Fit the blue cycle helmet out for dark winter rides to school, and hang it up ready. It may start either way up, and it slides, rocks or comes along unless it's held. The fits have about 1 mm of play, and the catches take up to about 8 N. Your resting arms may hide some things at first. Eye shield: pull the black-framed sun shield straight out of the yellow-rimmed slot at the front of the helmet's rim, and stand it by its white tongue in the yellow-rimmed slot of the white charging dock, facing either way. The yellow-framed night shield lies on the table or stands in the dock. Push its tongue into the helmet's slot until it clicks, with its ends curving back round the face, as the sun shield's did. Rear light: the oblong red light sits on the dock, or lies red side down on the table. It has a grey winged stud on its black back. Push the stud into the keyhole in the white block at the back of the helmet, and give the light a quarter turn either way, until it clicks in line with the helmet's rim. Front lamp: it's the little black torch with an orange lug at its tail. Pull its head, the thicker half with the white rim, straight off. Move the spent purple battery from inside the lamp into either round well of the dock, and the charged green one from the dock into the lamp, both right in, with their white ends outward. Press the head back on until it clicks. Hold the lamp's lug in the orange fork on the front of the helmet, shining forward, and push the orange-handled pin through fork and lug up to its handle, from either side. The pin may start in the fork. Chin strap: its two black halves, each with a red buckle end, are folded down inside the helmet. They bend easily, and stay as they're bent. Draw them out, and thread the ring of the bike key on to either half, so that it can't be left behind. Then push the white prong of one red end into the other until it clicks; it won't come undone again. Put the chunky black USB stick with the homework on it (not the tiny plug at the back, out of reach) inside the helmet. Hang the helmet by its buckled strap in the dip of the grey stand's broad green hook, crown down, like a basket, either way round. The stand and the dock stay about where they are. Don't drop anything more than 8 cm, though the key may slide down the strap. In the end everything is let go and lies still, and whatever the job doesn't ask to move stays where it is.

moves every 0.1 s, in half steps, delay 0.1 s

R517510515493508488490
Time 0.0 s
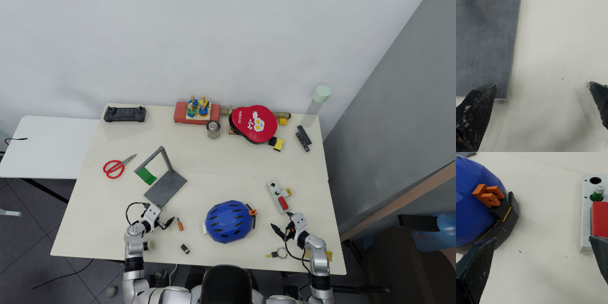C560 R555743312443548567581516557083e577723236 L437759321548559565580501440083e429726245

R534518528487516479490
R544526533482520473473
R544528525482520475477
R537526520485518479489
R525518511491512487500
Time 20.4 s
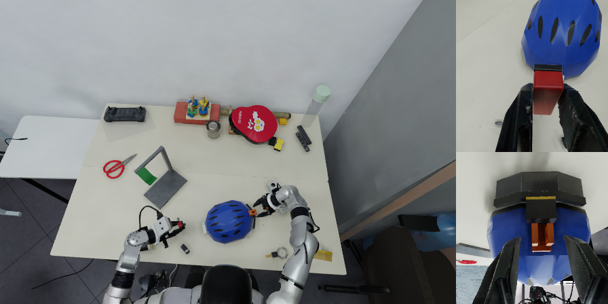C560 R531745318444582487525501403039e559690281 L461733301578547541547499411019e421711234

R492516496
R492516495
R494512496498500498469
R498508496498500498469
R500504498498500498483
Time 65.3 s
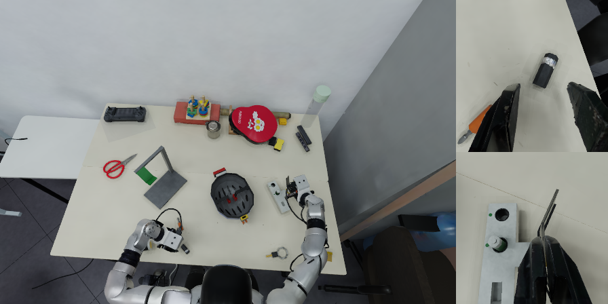C560 R571747348471567569592500539003e569697274 L456755286552582476456502410042e422708250

L502512496496544502500
L502516496498544504500
L504518494498544504500
L507526486496528502500
L509530481496514502500
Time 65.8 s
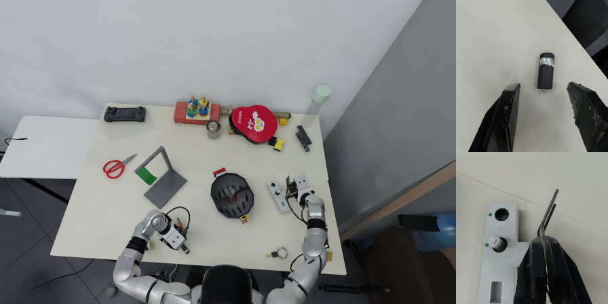C560 R572747348471567569592500539003e569697274 L458757286542582461431501428042e425709259

L511526485
L512520493e501486510
L508512498e501480512
L505512492
L511512489
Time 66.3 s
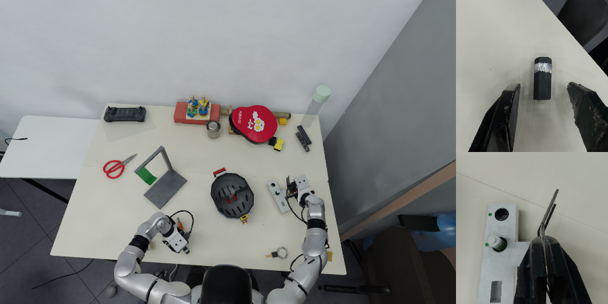C560 R572747347471567569592500539003e569697274 L459762284540582459430499429042e425708261

L510510493
L508514496
L506510498
L504506500500502500466e502490508
L502502500500502500466e500488508
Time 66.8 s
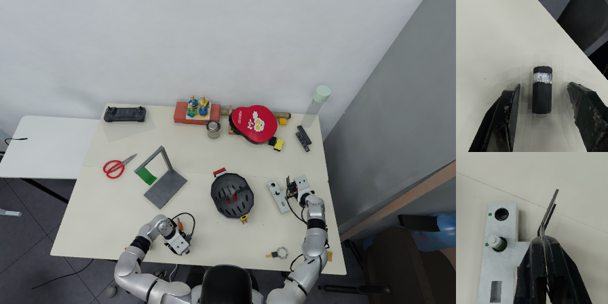C560 R572747347471567569592500539003e569697274 L461764283541582459430500429028e425708261

L502500498500500500480
L502500498500500500493
L502500500500502500493
L502498502500502500493
hold
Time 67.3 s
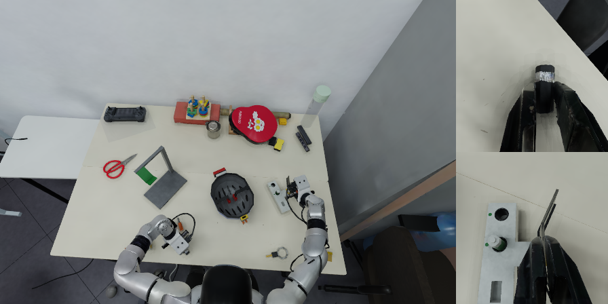C560 R572747347471567569592500539003e569697274 L461764282541582459430499429016e425706261

hold
hold
hold
R500502502 L502480500
R500506502 L502460500
R502510502 L521448515506494502490
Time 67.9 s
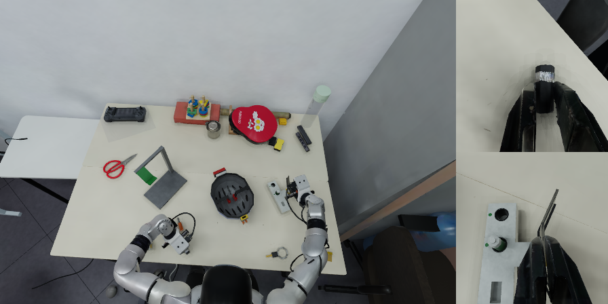C560 R572747348471566569592500539003e568698274 L461761282540582459430499429016e425705262

R500514500 L540446532510486503490
R500516500 L548450535512484503490
R500514500 L550452537510482505490
R500516500 L552452539510480507490
R500514498 L552456539508480507490
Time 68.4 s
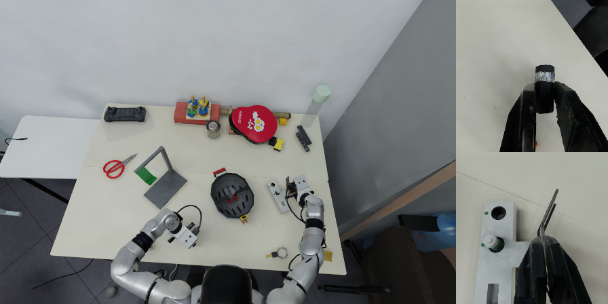C560 R572750348471567569592500539003e567700275 L471750290541586471437503422016e426700264

R500510498 L552460537507480510490e520482535
R500506500 L552460539505478512490e527482544
R500504498 L550466535503478512490
L550474535499478512490
R498504498 L553472541501476514490
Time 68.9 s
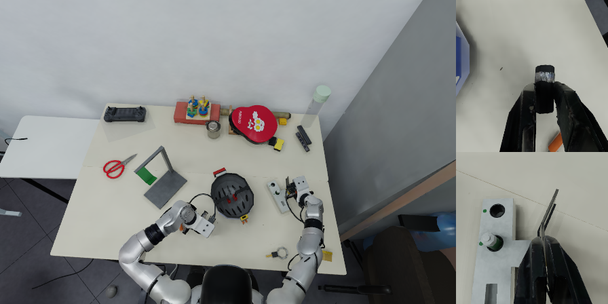C560 R572751348471567569592500539003e566701275 L484740298538590480448503415016e433697273

L549472543501476514490
L547476549503474516490
L549480553503474518490e569466546
L549482553505474516490e573462540
L547490555503474514490
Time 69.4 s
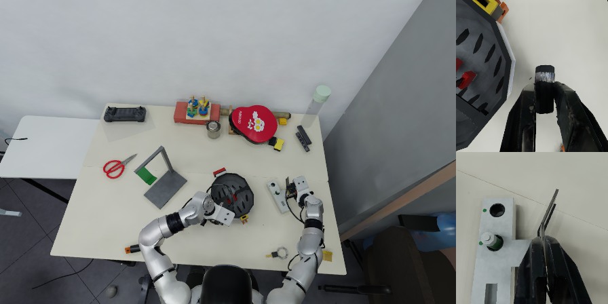C560 R572751348471567569592500539003e566701275 L497734307530594486460499408016e447693284

L549500555501474514490
L548498557503476512490
L525496547507482510490
L515500543508486507490
L516504539508490505490e538486502
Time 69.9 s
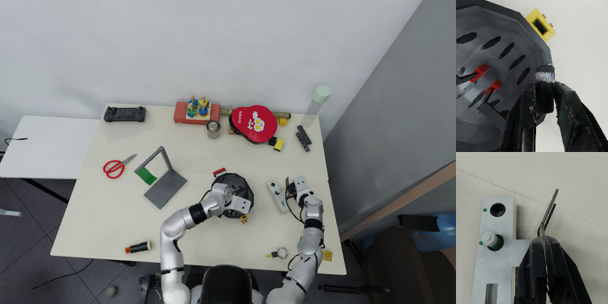C560 R572751348471567569592500539003e566701275 L507736315525596488473495404016e462690289

L520504537508492505490e540486502
L516502531506492504490
L514504525506494502490
L511500523508494502490
L509498523508496502490
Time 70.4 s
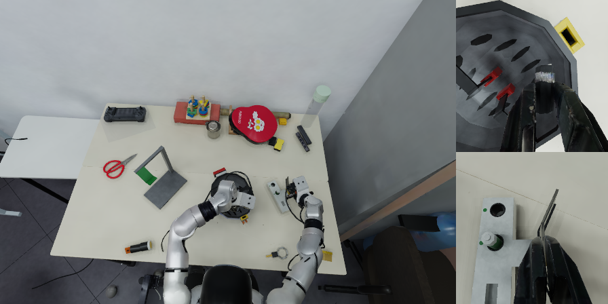C560 R572751348471567569592500539003e566701275 L511738319523597491477496403016e469690290

L509498521508496504490
L509496523508496504490
L505496522508496504490
L501494520508498504490
L497492516506498504490
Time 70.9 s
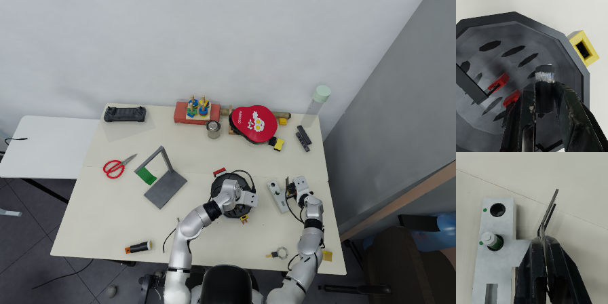C560 R572751348471567569592500539003e566701275 L514739321523597492479497402016e473691289

L497492512506500502490
L497490510506500502490
L497490510506500502490
L499492510506500502490
L498494508
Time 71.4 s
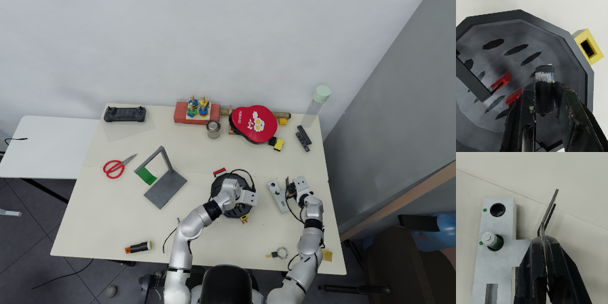C560 R572751348471567569592500539003e566701275 L514739322522597494479498402016e473691289

L498496506
L500496502
hold
hold
hold
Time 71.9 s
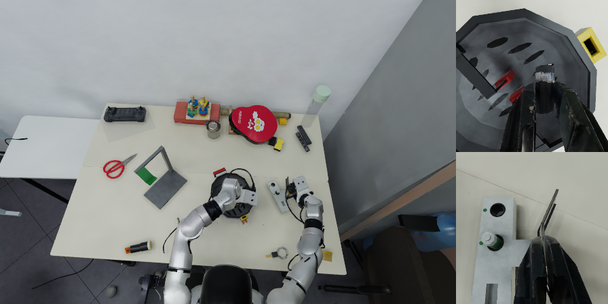C560 R572751348471567569592500539003e566702275 L513738323522597495479499402016e474692289

hold
R500508500 L498528502
R500518500 L496556504500498500490
R502514500500500500522 L496576504
R502506500500500500522 L496580504500496502490
R507482482500498500514 L496566504
R518452467 L496552504
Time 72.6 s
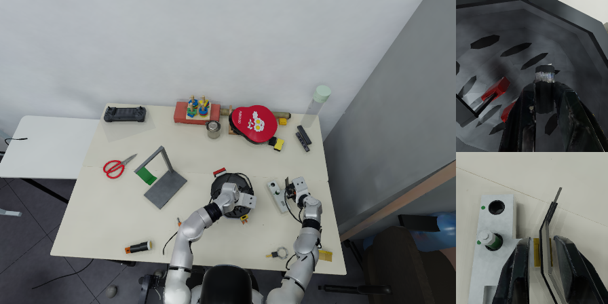C560 R573752347472567569593499538023e566702275 L513752323522597494481499402016e474697289

R502460468 L496530504
R482482473488482499500 L498516500502502500514
R496486470480472493500 L498508498500502500510
R522476463477468485500 L500508496500502500506
R529476454475468484500 L502508496
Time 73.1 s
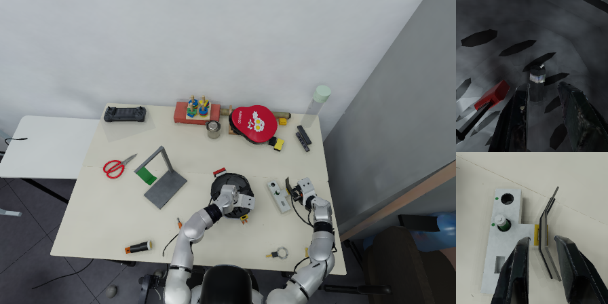C560 R575744341465572560587501549023e572693271 L512755324522597496481500402025e474700289

R533478444475466484509 L502508496
R532478438475466484509 L500506498
R534478432479466483511 L500504498
R534478426479464483507
R533484418481464483509
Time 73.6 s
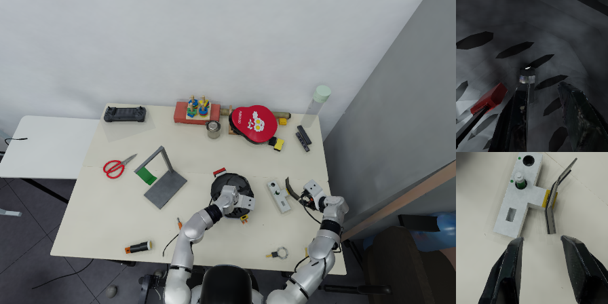C560 R582737328461583539572502569037e572690270 L513756323522597496481500402025e475700289

R527490416483464483507
R518496433485472489500
R512508433487472491507
R516508427489472489506
R517506425491472489500
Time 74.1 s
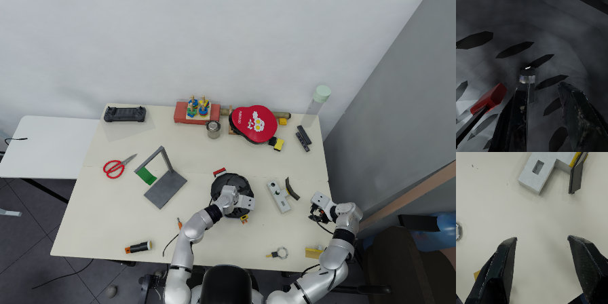C560 R588735312462589523557503582049e578684262 L513756323522597496481500402025e475700289

R511518425491470491507
R511526423493468490507
R513528421498468492500
R509538425500468492500e517508453
R508546429502468494500
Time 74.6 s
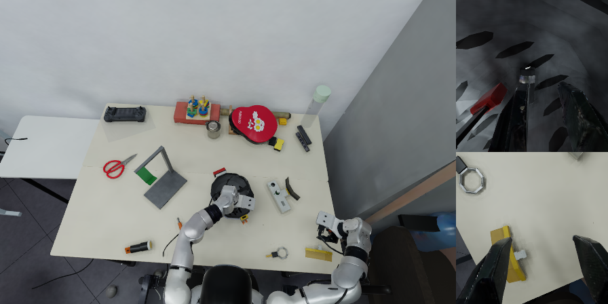C560 R592740294464592513540503592055e582682251 L513756323522597496481500402025e475700289

R505540444506470496500
R500522468506476498500
R500526474504482498500
R502532474504484498500
R504534474504486500500
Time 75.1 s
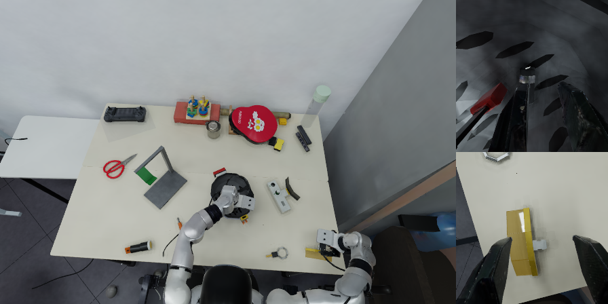C560 R592747286465593510524499597055e584684247 L513756323522597496481500402025e475700289

R503528478504488500500
R501522484502492500500
R501518486502494500500
R503518484500494500500
R503518482500494500500
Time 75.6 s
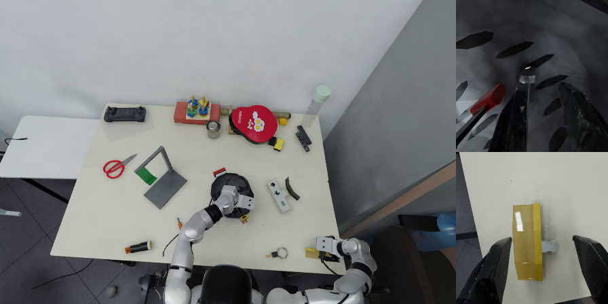C560 R593751283464593510517496598055e584686247 L513756323522597496481500402025e475700289

R503518484500494500500
R503516486
R501510488
R501506490
R501504490
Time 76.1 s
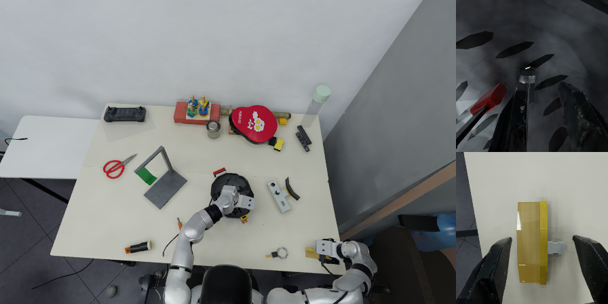C560 R593753282463592511514494599055e584687247 L513756323522597496481500402025e475700289

R501504490
R501504490
R503504490
R504504492
R502502496
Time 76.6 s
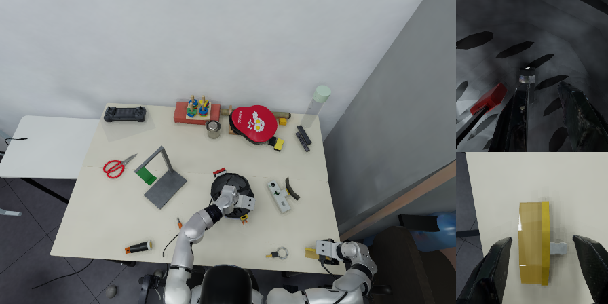C560 R593754281463593510514495599055e584687247 L513756323522597496481500402025e475700289

hold
hold
R490518499504500498500
R480530499506500498500
R476536497506500498500
R478530501506502500500
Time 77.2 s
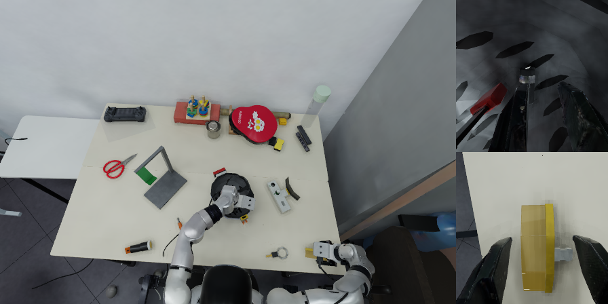C560 R590758281464593513515492599055e584687246 L513756323522597496481500402025e475700289

R484526501
R488522499504502500500
R490516499
R490514501
R494514500
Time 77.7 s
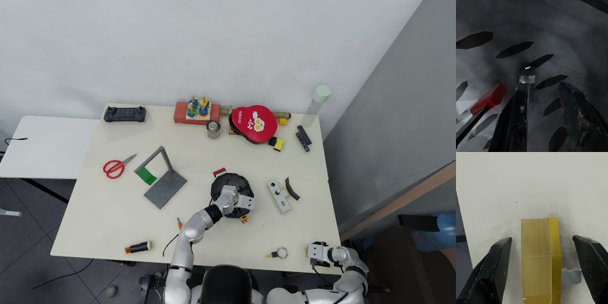C560 R588762281465592516516489598055e584688246 L513756323522597496481500402025e475700289

R494518500
R492518500
R496512500
R498506500500500498465
R498504498498498500465
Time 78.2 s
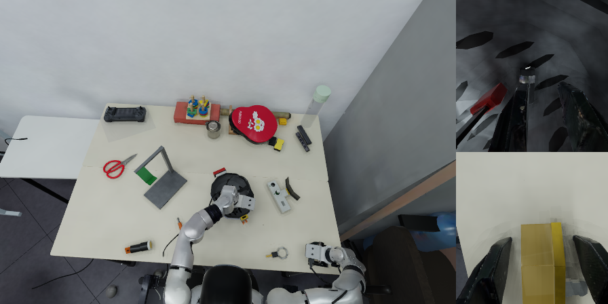C560 R587764281465592516516489598042e584689247 L513756323522597496481500402025e475700289

R498502498498498500479
R498502500500498500485
R498502500500500500485
R498502500500500500485
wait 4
R498476500 L500464500
R498450500 L500430500
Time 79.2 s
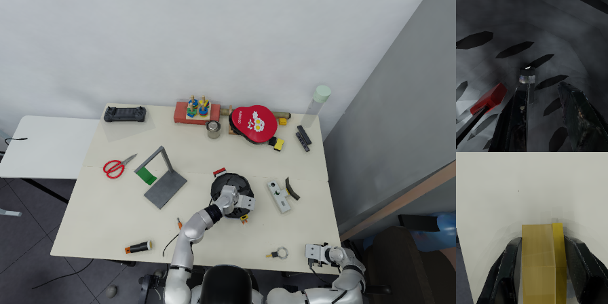C560 R587764281466592516516489598036e584688247 L512755324522598496481501402025e474699289

R487442515499508512490 L502410498
R476452532497516522490 L504414494
R474464538501518524490 L502436494
R479464541503520522490 L486440495490498493500
R479462543501520522490 L472436496483496485500
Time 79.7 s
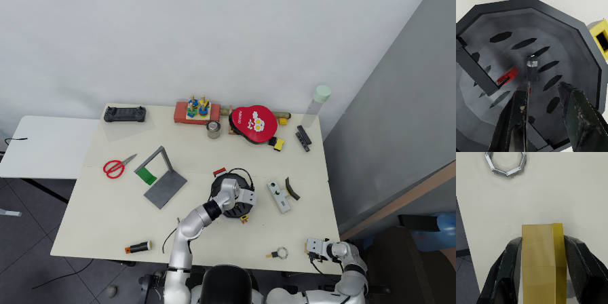C560 R583755285456588517526494596036e584685246 L512738324522598495481499402025e471690289

R477460546501520524490 L466430496483496481500
R471456554502524528490 L478442497488492473500
R470450560502528532490 L492452498494488464500
R464446568502530536490 L506466500501486458500
R464444570502530536490 L516478499505484456500e441504492
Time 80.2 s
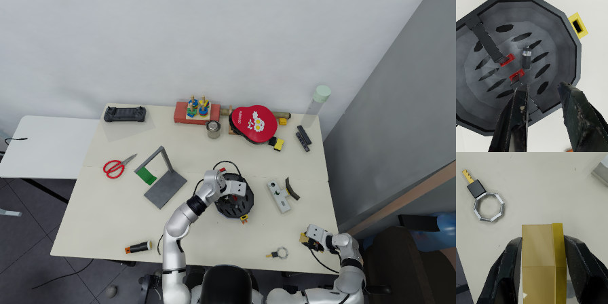C560 R576747295443578524543503590036e583685248 L505727325542590491490495401025e462688289

R464444574502530536490 L526482500507482457500e447510491
R464444574500530538490 L532486500507480457500
R463446576500530538490 L536490500508478459500
R465444576500530538490 L534484504512476459500
R477458553502520526490 L528480502508486473500
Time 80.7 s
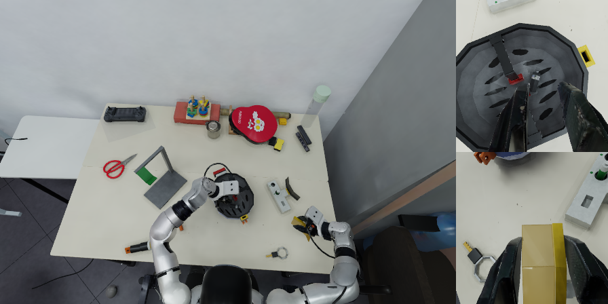C560 R568739310431563536559520579036e582686254 L509728326566575506508502400025e451693287

R477458555502520526490 L528478502508484473500
R472454564502522530490 L532482506510478469500
R477460553503516524490 L528484500507484476500
R479458557504520526490 L530478504509482475500
R474454566504522530490e491520523 L533478508508474471500
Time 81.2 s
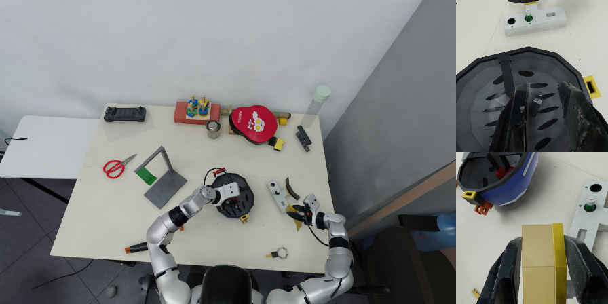C560 R563734319427552543564533569036e580688260 L514727327575563520522505403025e448700285

R465450578500526538490e486526529 L542480505508468467500
R465446582502528538490 L544472505508466467500
R467444580502528540490 L545468507506464470500
R470450574500528540490 L545468507504464470500
R474454570498528540490 L545466507500462472500
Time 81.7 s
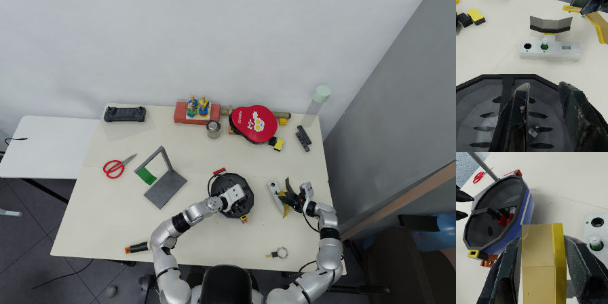C560 R554729335425535555565553555036e576694266 L524726328578546543548501412025e451709284

R476456564496528540490 L543464507498460474500
R477456555496528540490 L541460508497458476500
R481458547496528540490 L539462508493458478500
R482456535498526538490 L534464506491460483500
R484452525502522534490 L528470506489466487500e564514498
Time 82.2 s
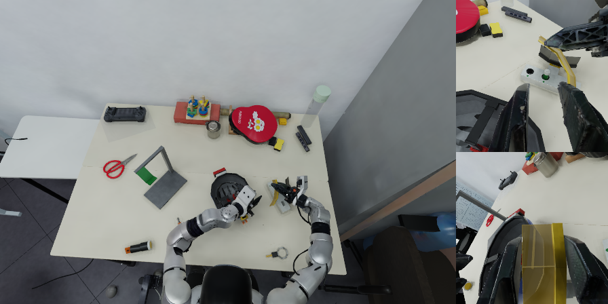C560 R550728344431522569559573535036e573700270 L534721329567538564571489431025e462716285

R483450519506516528490 L522472507491472489500e554506497
R487448517509510519490 L510478507494482492500
R487448511505514524490 L500486508498490496500
R484452505502516530490 L500490502
R484448503506514526490 L502490498
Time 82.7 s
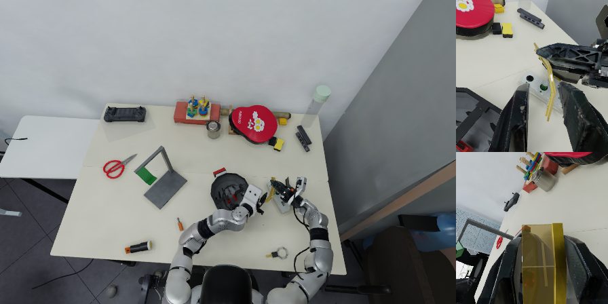C560 R547728345438517576550584522036e574707265 L537718330560539570579484441025e470717285

R488436505509512521490 L504490496
R494440500509514519490 L504490496
R494446496507514522490 L504490496
R496442496509514519490 L502494498
R500444500511508513490 L502496498
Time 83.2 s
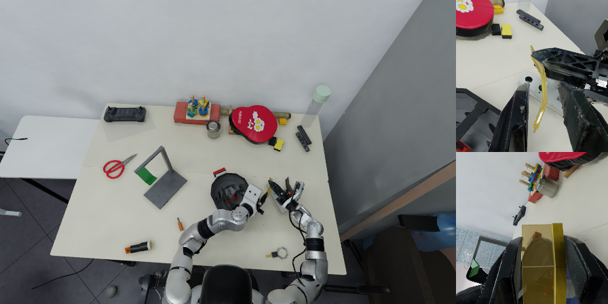C560 R545725344445511583540590515036e574717260 L537717330561538570579483441025e470717285

R502450502510504507490
R502460504510500503490
R498466502510500503490
R498470502508498504490
R500470504510500501490
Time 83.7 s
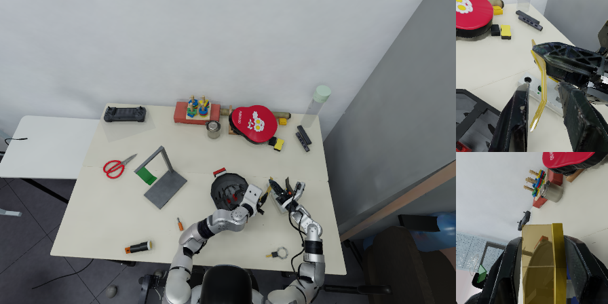C560 R545722344446508584538591516036e573719259 L537717330561537570579483441025e470717285

R500476502506500502490
R500484502
R500490500
R500494500
hold
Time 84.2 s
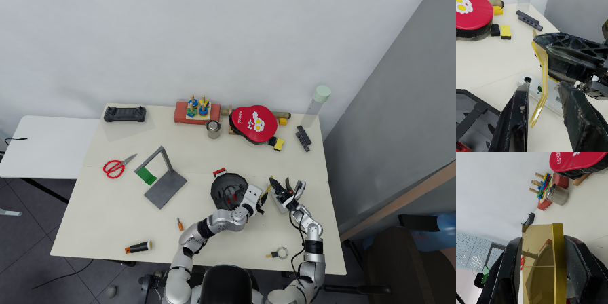C560 R545719344445505584538591519036e573719259 L537717330561537570579483441025e470717285

hold
hold
hold
L511508509
L519512517498500500500
L521518523
